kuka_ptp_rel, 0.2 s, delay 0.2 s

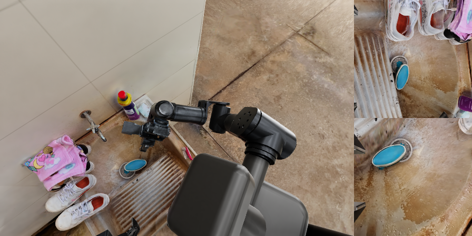R joints -18 -22 21 -106 -104 84 -75, 401 -108 57, 36 19 -91, 36 -93 -5, 68. L joints -57 98 -95 -146 72 22 16, 292 227 110, 53 -41 -74, -61 -79 1, 107. Camera 152 6 918, 17 -33 -93, -88 -47 0

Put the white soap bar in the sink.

R: PTP_REL {A1 1.22, A2 -1.56, A3 -1.27, A4 -1.16, A5 0.39, A6 -2.79, A7 -0.64}
R: GRIP(66.6)
L: GRIP(106.6)
